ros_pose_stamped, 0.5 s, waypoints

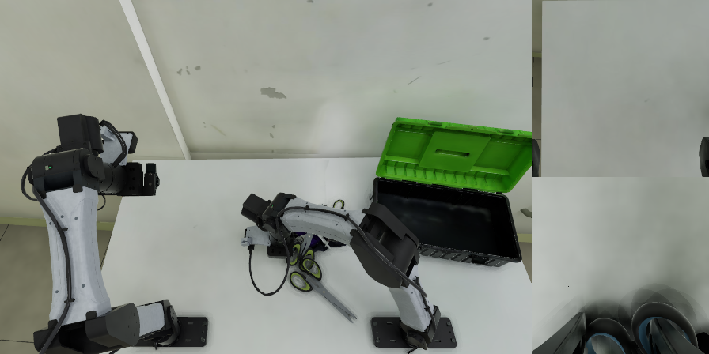R 216 19 14, -2 -1 -100, 100 -4 -2, 39. L 274 350 302, 46 -2 -89, -1 -100 2, 98. Camera -98 35 918, 53 3 -85, 1 -100 -3
right_pose: {position: {x: 0.2157, y: 0.0191, z: 0.0139}, orientation: {x: -0.722, y: -0.692, z: 0.010, w: 0.004}}
right_gripper: {position: 0.0395}
left_pose: {position: {x: 0.2740, y: 0.3499, z: 0.3024}, orientation: {x: 0.972, y: -0.001, z: 0.237, w: 0.011}}
left_gripper: {position: 0.0982}

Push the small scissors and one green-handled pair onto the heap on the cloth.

right_pose: {position: {x: 0.2164, y: 0.0199, z: 0.0196}, orientation: {x: -0.721, y: -0.693, z: 0.004, w: 0.004}}
right_gripper: {position: 0.0000}
left_pose: {position: {x: 0.2739, y: 0.3499, z: 0.3024}, orientation: {x: 0.972, y: -0.001, z: 0.237, w: 0.011}}
